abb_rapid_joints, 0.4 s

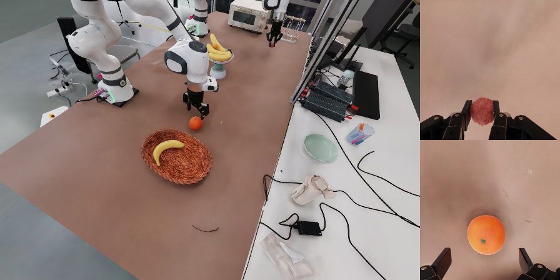R joints 1 13 0 -132 -1 144 -75, 524 -522 102, 0 0 -100, 98 -22 0, 89. L joints 0 33 -2 -104 -21 142 -103, 682 499 85, 12 -23 -97, 87 49 0, 32. Camera 837 -1081 768, -21 54 -81, 90 44 6
T_ROB_R: MoveAbsJ [0.6,12.5,-0.3,-131.8,-0.7,143.8,-75.3], vmax, fine, tool0;
T_ROB_R: g_MoveTo 89.2;
T_ROB_L: MoveAbsJ [0.3,32.8,-1.5,-103.6,-20.9,142.1,-102.6], vmax, fine, tool0;
T_ROB_L: g_MoveTo 31.7;

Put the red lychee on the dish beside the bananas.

T_ROB_L: MoveAbsJ [-4.3,31.3,-1.9,-103.2,-18.6,139.5,-95.0], vmax, fine, tool0;
T_ROB_L: g_MoveTo 32.0;
